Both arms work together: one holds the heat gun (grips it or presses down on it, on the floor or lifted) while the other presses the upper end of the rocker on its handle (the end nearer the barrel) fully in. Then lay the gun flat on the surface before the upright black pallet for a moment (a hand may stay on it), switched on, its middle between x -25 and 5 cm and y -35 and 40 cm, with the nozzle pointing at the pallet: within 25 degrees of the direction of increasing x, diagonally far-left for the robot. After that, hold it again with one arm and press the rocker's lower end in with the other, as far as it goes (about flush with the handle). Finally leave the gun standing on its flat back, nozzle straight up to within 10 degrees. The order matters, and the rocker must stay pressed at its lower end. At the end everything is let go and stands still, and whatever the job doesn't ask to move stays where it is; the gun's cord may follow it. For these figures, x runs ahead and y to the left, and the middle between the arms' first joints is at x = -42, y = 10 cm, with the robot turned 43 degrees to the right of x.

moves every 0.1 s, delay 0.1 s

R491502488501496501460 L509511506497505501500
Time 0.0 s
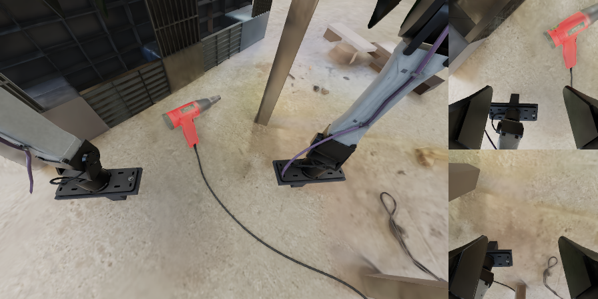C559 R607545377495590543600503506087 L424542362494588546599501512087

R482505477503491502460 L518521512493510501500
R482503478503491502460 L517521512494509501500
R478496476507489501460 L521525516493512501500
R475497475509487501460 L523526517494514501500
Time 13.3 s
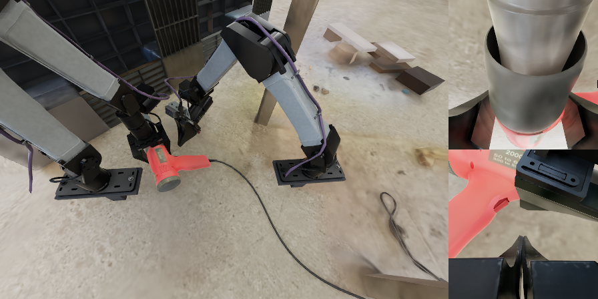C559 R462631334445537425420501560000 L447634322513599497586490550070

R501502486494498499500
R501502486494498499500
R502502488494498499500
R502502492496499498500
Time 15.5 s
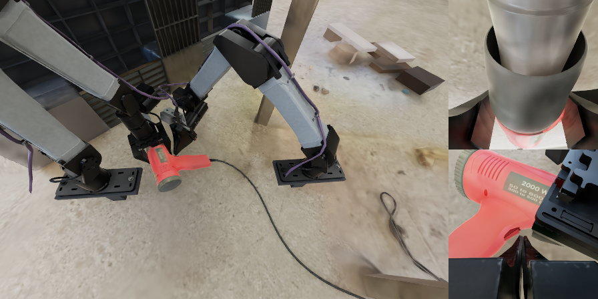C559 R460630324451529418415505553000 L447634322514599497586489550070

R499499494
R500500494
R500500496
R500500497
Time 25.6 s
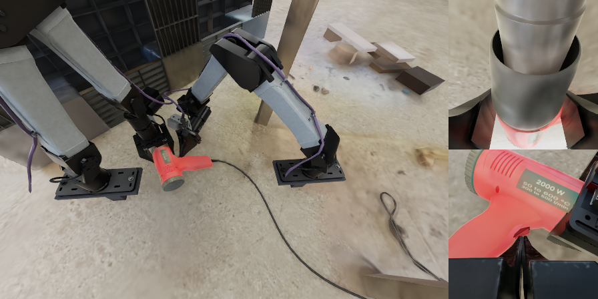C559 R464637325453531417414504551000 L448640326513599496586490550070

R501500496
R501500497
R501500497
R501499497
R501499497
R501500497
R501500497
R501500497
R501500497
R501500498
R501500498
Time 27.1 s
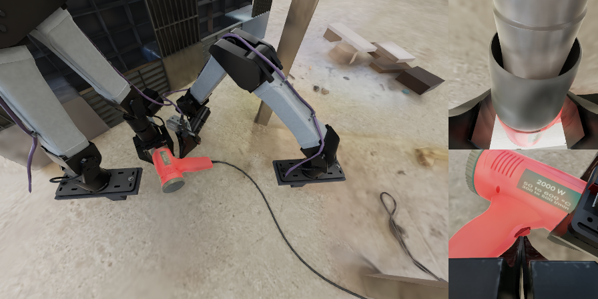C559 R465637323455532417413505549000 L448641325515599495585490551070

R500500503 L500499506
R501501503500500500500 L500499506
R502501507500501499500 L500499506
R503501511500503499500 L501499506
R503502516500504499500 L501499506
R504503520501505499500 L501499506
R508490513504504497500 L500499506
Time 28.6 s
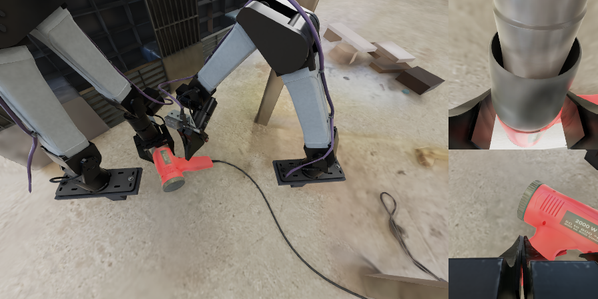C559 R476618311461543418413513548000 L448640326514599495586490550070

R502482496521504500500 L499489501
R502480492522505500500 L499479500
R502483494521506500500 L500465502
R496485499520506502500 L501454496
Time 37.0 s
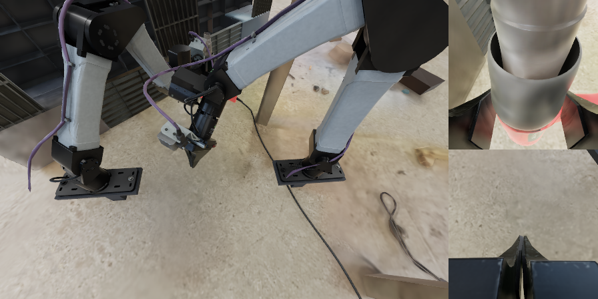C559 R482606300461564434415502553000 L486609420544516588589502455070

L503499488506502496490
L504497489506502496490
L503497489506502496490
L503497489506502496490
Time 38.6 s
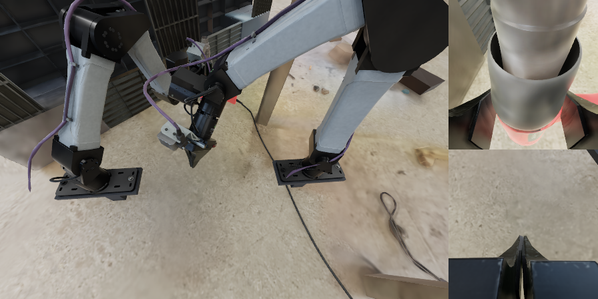C559 R482606300461564434415502553000 L486610417545511589589502454070

L501497501
L500497501
L500497501
L500497501
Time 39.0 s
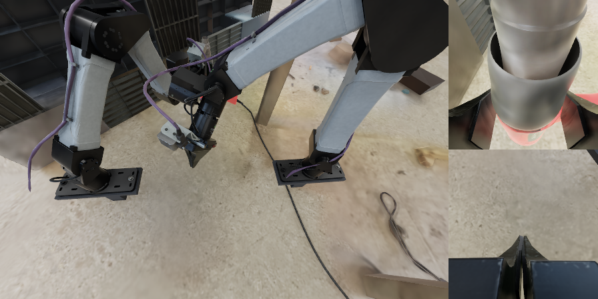C559 R482606300461564434415502553000 L486610417545511589589501454070

L500497501
L500497501
L500497501
L500497501
L500497501
L500501501
L500505501
L500505501
L500505501
L500499502501500500514
L500495502502500500507
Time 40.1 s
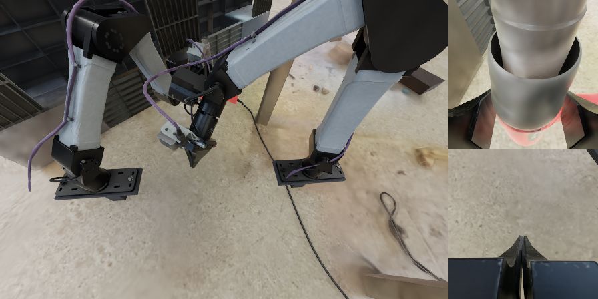C559 R482606300461564434415502553000 L486610417545510589589501454070

L500491501502500500508
L496503500497499504500
L492511496492499507506
L489513493490498508506
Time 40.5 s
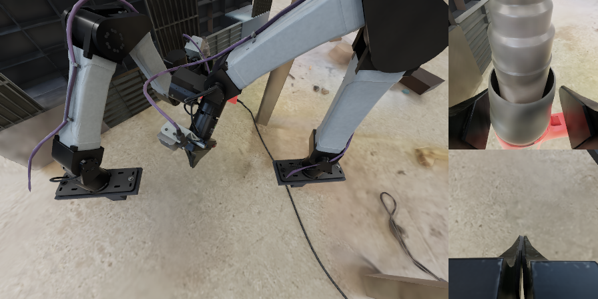C559 R482606300461564434415502553000 L488600418547496588588499453080

L484515484488498509507
L479522475486498510500
L475530468485498511500
L476532468485498511500
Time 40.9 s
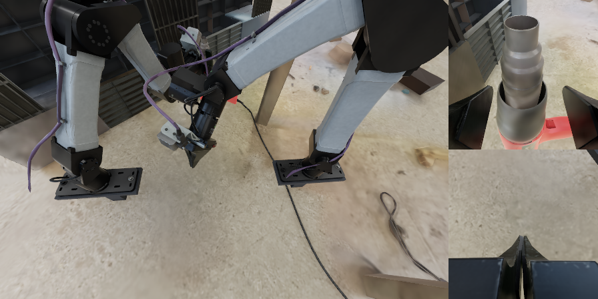C559 R482606300461564434415502553000 L486593414547493588588499453086

L477533471485498511500
L482534478486498511500
L483535481486498511500
L484538482486498511500
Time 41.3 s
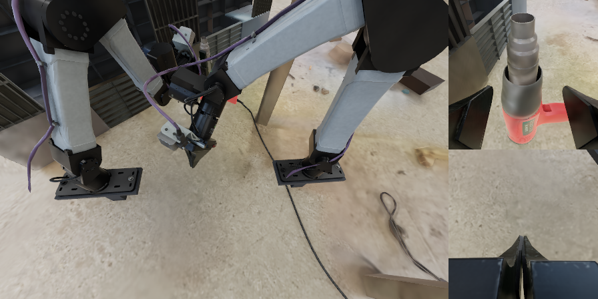C559 R482606300461564434415502553000 L482590407548493588588499452086

L483540482485498511500
L484539484486498511500
L485538485486498511500
L485539485486498511500
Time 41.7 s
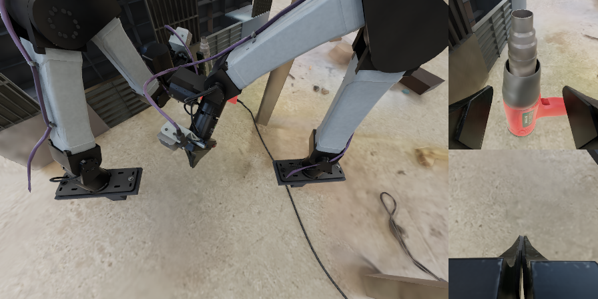C559 R482606300461564434415502553000 L481590404548494588588499452086

L485539485486497511500
L486539486486497511500
L487540489486497511500
L487540492486497511500
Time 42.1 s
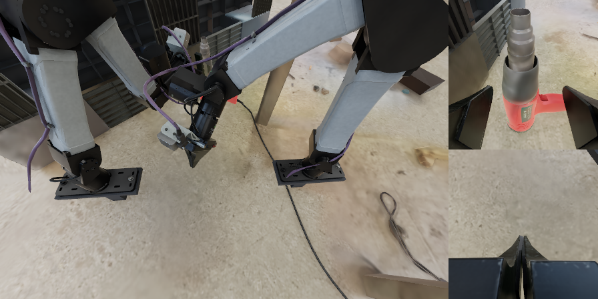C559 R482606300461564434415502553000 L480589401548494587588499452086

L486541494486497511500
L487542494485497511500
L487542494485497511500
L486542494485497511500
L487541495486497511500
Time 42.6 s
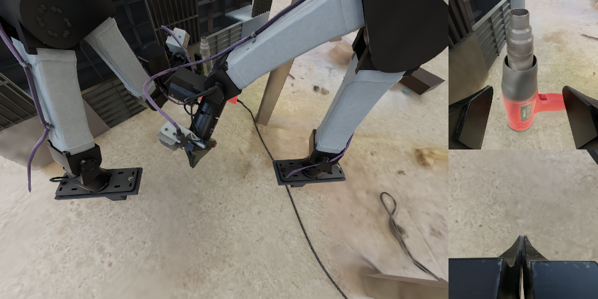C559 R482606300461564434415502553000 L479589400548495587588499452086

L490539496486497511500
L492536497487498510500
L493532498489498509500
L494528498490498508500
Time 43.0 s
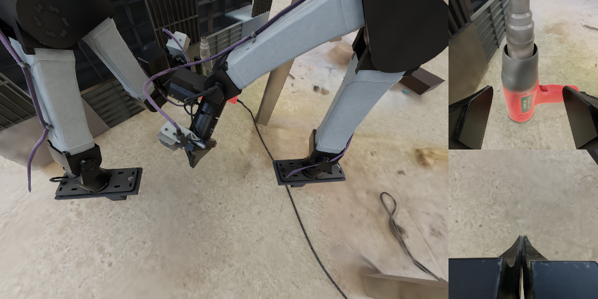C559 R482606300461564434415502553000 L479593399548500588588500452086

L495523499492498506500
L496519499493499505500
L497514499495499503500
L498509500497499502500
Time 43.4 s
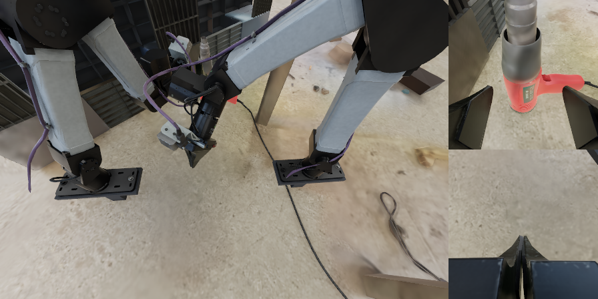C559 R482606300461564434415502553000 L478598398547508588588501452086

L498504500
hold
hold
hold
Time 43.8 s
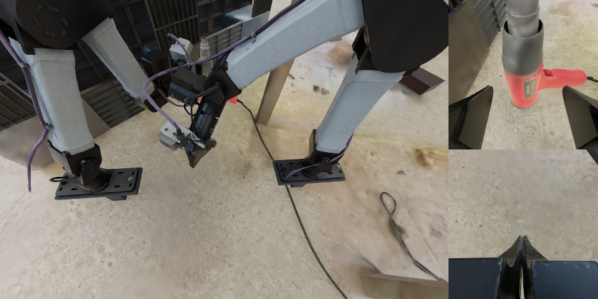C559 R482606300461564434415502553000 L477599398547510588588502453086

hold
hold
hold
hold
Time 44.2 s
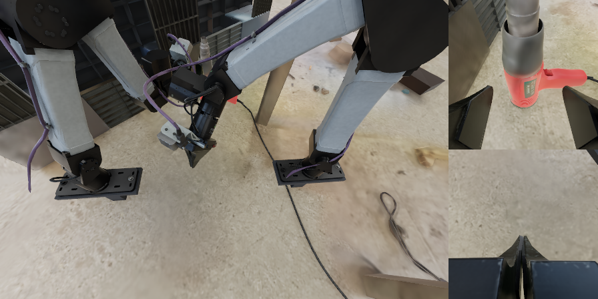C559 R482606300461564434415502553000 L477599398547510588588502453086

hold
hold
hold
hold
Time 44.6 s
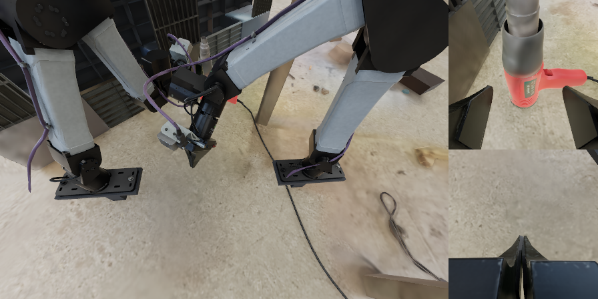C559 R482606300461564434415502553000 L477599398547510588588502453086

hold
hold
hold
hold
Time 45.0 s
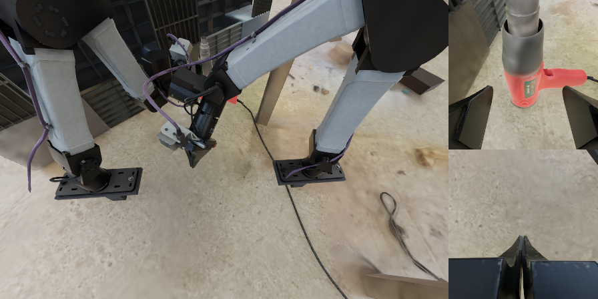C559 R482606300461564434415502553000 L477599398547510588588502453086

done
